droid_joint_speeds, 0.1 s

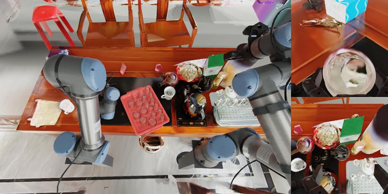R joints -71 -53 -113 -76 82 15, 374 -439 1175, 49 0 -87, 2 -100 0, 87. L joints -99 -122 -145 29 133 -48, 437 362 784, 50 61 -62, 77 -63 0, 88. Camera -148 -35 1745, 48 3 -88, 3 -100 -2

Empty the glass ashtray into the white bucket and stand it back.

[0.00, 0.00, 0.00, 0.00, 0.00, 0.00, 0.01, 0.00, 0.01, 0.00, -0.01, 0.01, 0.00, 0.46]
